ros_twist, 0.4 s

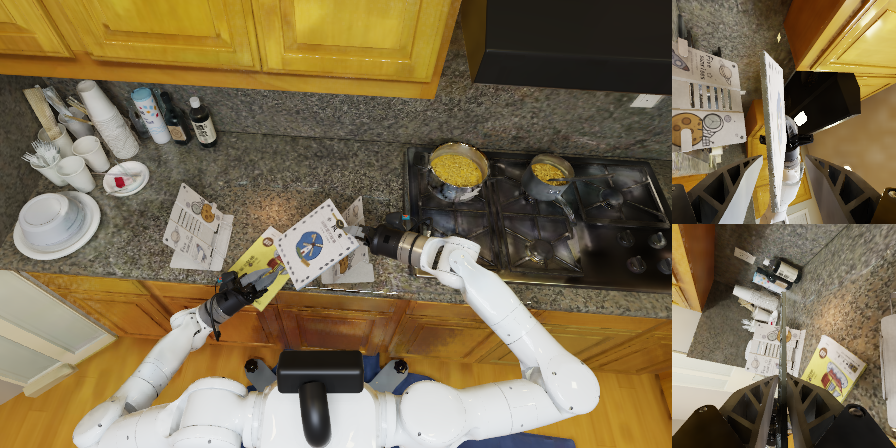R 453 -52 250, 46 83 -32, 18 -44 -88, 5. L 371 145 153, 41 -80 44, -21 39 90, 34. Camera -90 -17 1146, 53 -1 -85, 1 -100 1

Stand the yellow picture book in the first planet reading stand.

right_twist: {linear: {x: 0.040, y: -0.069, z: 0.019}, angular: {x: -0.55, y: -0.19, z: -0.35}}
right_gripper: {position: 0.000}
left_twist: {linear: {x: -0.044, y: 0.048, z: -0.057}, angular: {x: 0.08, y: 0.20, z: 0.61}}
left_gripper: {position: 0.035}
